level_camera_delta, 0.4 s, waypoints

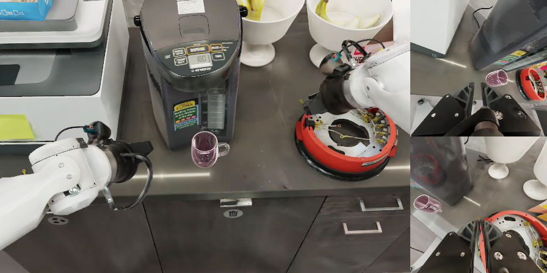R 226 715 581, -35 83 45, 83 5 55, 0. L -132 736 460, 33 72 61, 85 -51 14, 12. Camera 869, 0 82 57, 100 0 0

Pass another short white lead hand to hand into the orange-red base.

R586523553524478465500 L344551491493501539501
